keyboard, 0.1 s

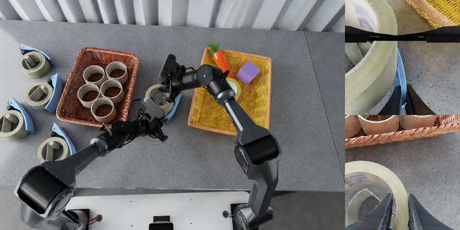R -4 758 444, -64 73 22, 33 1 94, 15. L 0 824 338, 58 65 49, 66 -2 -75, 5. Camera 868, 4 92 40, 100 -4 0

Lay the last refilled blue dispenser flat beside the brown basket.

R> a1 f2 x15 L> x5
